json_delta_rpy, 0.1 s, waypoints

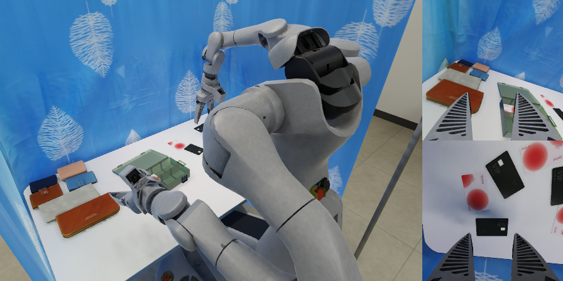R 653 -249 59, 21 3 -98, -13 99 1, 87. L 350 298 159, 92 0 -40, 13 -95 29, 94. Camera -309 504 756, 63 -53 -56, -64 -77 0

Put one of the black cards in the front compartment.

{"right": {"position": {"x": -0.1, "y": -2.2, "z": -34.4}, "rotation": {"roll": -0.2, "pitch": 0.1, "yaw": 0.1}}, "left": {"position": {"x": -0.4, "y": 0.1, "z": 0.2}, "rotation": {"roll": -0.2, "pitch": 0.0, "yaw": 0.0}, "grip": 0.80}}
